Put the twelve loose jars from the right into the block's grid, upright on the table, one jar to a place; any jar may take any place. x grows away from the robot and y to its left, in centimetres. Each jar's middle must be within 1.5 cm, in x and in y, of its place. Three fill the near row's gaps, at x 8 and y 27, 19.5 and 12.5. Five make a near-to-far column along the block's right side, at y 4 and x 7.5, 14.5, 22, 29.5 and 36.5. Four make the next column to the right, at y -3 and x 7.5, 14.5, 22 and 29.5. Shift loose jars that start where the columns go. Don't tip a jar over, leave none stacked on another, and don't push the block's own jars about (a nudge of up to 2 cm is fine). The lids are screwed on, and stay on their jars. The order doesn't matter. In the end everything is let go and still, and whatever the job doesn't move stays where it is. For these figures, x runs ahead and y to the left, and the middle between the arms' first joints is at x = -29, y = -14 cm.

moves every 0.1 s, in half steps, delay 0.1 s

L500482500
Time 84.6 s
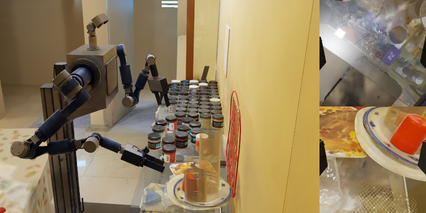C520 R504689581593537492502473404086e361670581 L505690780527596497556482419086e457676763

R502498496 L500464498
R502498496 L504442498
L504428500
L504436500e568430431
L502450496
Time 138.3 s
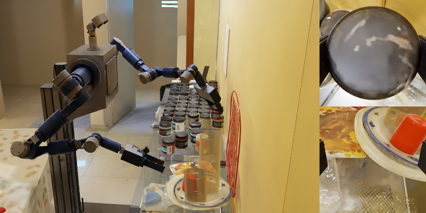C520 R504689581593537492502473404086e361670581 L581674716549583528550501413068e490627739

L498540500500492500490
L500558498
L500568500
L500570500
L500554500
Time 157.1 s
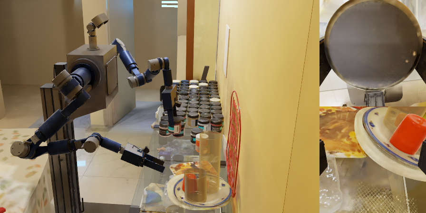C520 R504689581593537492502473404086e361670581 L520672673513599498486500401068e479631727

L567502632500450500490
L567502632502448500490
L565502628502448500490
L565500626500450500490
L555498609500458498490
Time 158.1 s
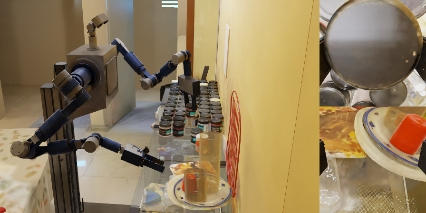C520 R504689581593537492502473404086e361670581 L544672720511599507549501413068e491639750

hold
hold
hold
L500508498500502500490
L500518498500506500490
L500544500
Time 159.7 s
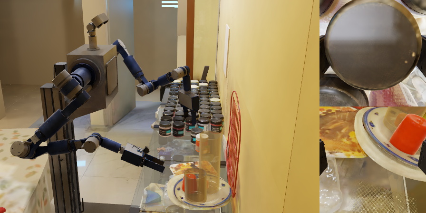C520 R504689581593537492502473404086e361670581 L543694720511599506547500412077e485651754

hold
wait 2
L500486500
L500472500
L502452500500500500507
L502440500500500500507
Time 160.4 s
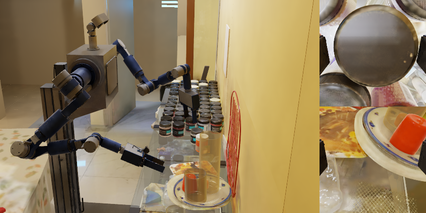C520 R504689581593537492502473404086e361670581 L544689721512599507547501412083e487648753

L504446478502512498500
L508458459502524496500
L513476424501544494500
L518492398503560492500
L520498379501570490500
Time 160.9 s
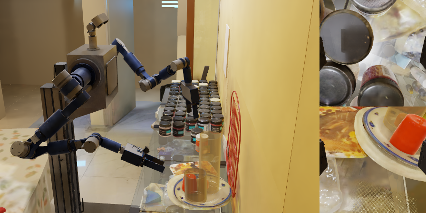C520 R504689581593537492502473404086e361670581 L547680706518598504518501402085e490639748

L522498375499572490500
L520498394499562490500
L515496412497550492500
L509498447498530496500e505468487
L503496474500514498500
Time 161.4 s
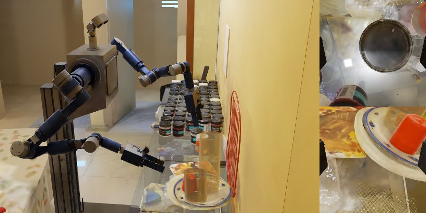C520 R504689581593537492502473404086e361670581 L551680682524597492469500405085e490629741

L501498490
hold
hold
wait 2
L500514500
L500526498
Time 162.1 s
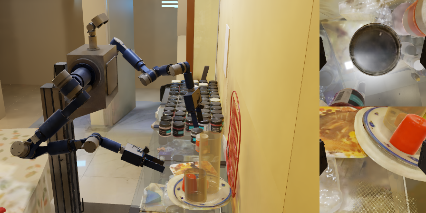C520 R504689581593537492502473404086e361670581 L551680679524597491465500406085e491627740

L500538498
L502542498
L500544500
L500542500
L498536500
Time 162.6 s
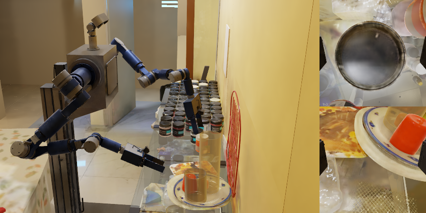C520 R504689581593537492502473404086e361670581 L551689678524597491465500406085e489631740

L500528502
L500516502500500500464
L500506500500500500464
L500502500500500500481
L500502500500500500481
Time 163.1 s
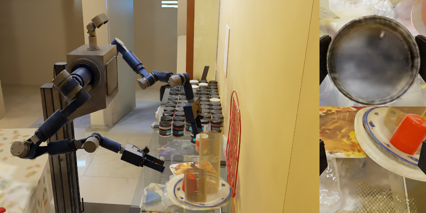C520 R504689581593537492502473404086e361670581 L551694678524597491465500406069e489634742

L500502500500500500481
hold
L499492508500504500490
L496480517500508500490
L490474545500526500490
L487470568498542500490
L486486582500546500490
L486496582500546500490
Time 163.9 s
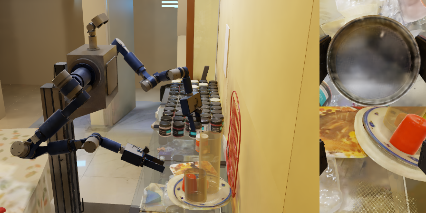C520 R504689581593537492502473404086e361670581 L549688689522597485444500417069e491640752

L489502555500530500490
L495502529500514500490
L499500510
hold
hold
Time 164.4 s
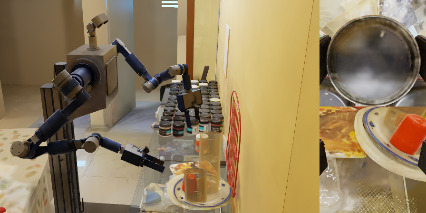C520 R504689581593537492502473404086e361670581 L546689699517597481429499430069e493645764

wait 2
L498508502
L496514502
L496520504
L494524505
L496518504
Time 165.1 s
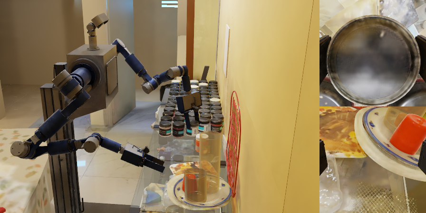C520 R504689581593537492502473404086e361670581 L546692699518597481429499430069e492647765

L498512502
L500506500500500500514
L500502500500500500512
hold
hold
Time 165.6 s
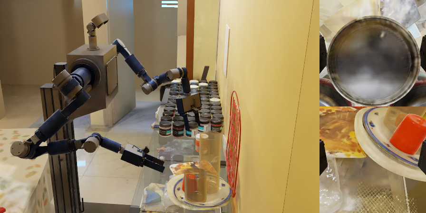C520 R504689581593537492502473404086e361670581 L545694700518597481429499430081e491648765

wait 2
L500486500
L500470500
L502450498500500500505
L502436496500500500505
L505438473498500498500
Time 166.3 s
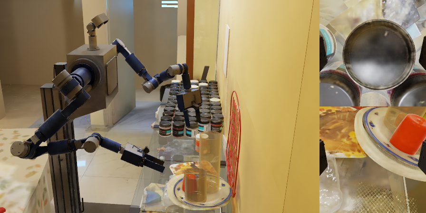C520 R504689581593537492502473404086e361670581 L546685700518597482429500430085e493643763

L507446453496502496500
L514468414493504493500
L521488383491506491500
L523496365489508491500
L526496359489508489500
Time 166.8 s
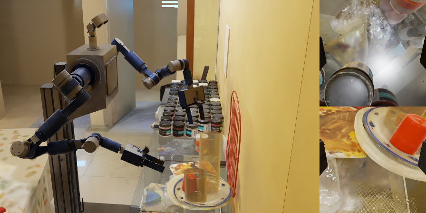C520 R504689581593537492502473404086e361670581 L550678676523594474426499433085e493633750

L520496377489508491500
L516494400491506493500
L510496439496502496500
L503494468498502496500
L501496488
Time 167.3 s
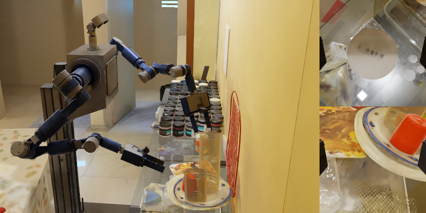C520 R504689581593537492502473404086e361670581 L554677654527591467423500436085e490621735

hold
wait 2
L502514500
L502528500
L502540502
L502544502
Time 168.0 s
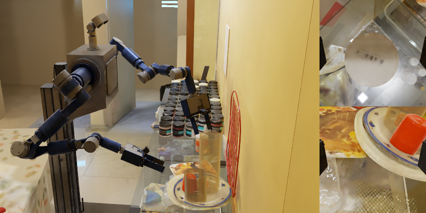C520 R504689581593537492502473404086e361670581 L554681654527590467423500436085e489622735

L500546502
L500544500
L500538500
L498530500
L498516500500500502460
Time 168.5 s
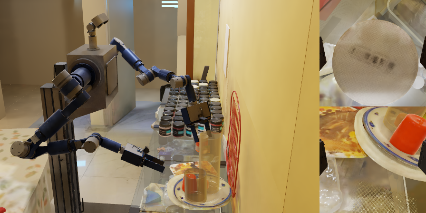C520 R504689581593537492502473404086e361670581 L555692654527590467423500436085e488626735

L500506500500500502460
L502500500500500500480
L500500498500500500482
L500500500500500500482
L500500500500502500482
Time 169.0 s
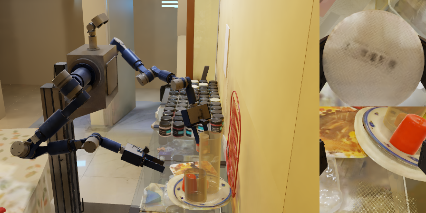C520 R504689581593537492502473404086e361670581 L555693655527591468423500436063e488626734

hold
hold
hold
L501490506
L503480514
L510474539
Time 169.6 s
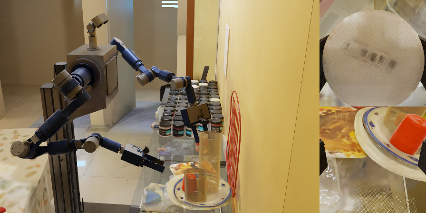C520 R504689581593537492502473404086e361670581 L554691656526591468422500437063e489628738

L516472565
L523486594
L529496608
L530504616
L527502614
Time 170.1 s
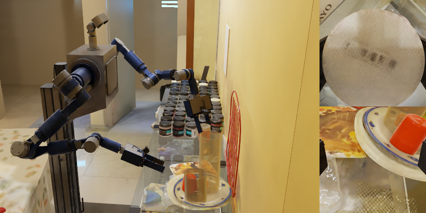C520 R504689581593537492502473404086e361670581 L561687679526591468423500437063e494636754

L524502598
L520502580
L513502547
L506502523e505502526
L501500508e504500516
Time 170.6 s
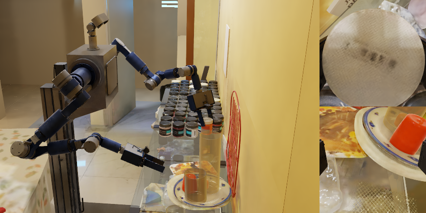C520 R504689581593537492502473404086e361670581 L565688696526591468423500436063e495641767

hold
hold
hold
L500508502498498498490
L496516504498496498490
L495522507
